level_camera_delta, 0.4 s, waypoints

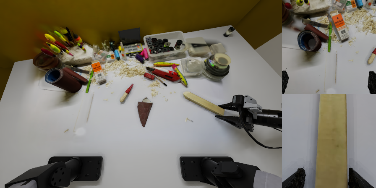R 364 376 48, -53 80 28, 50 3 86, 52. L -292 78 118, 0 88 48, 100 0 0, 94. Camera 396, 0 94 34, 100 0 0

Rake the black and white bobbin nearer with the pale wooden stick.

R506504504500501496499
